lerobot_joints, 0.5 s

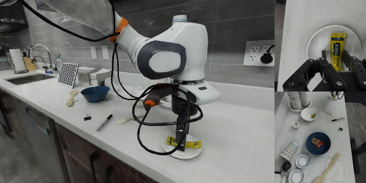R joints -35 35 -7 -96 7 132 31, 520 -439 24, 2 2 -100, 97 26 3, 40. Camera 136 -576 337, 74 59 -32, 61 -79 -5
{"j1.pos": -34.7, "j2.pos": 34.7, "j3.pos": -6.9, "j4.pos": -96.3, "j5.pos": 7.0, "j6.pos": 131.9, "j7.pos": 31.3, "grip.pos": 46}

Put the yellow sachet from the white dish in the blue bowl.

{"j1.pos": -35.0, "j2.pos": 36.0, "j3.pos": -6.4, "j4.pos": -95.8, "j5.pos": 7.9, "j6.pos": 134.0, "j7.pos": 31.1, "grip.pos": 46}
